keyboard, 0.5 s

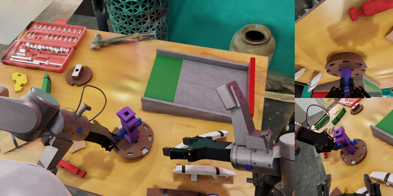R 24 598 331, -79 47 40, 61 51 61, 70. L -133 649 388, 39 86 32, -66 2 75, 10. Camera 725, -6 78 62, 100 8 0

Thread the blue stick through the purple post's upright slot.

L> d5 f2 w5 x10
